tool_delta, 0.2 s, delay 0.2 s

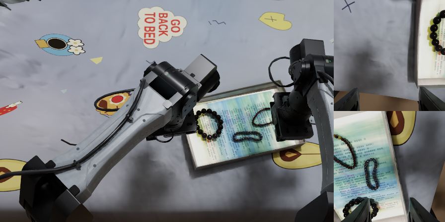R 264 699 281, 0 100 -2, 2 -2 -100, 38. L 5 693 282, -5 99 14, 98 2 18, 60. Camera 873, 0 91 43, 100 0 0

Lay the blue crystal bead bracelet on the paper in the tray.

R502499496501500499501 L500500500500500500501
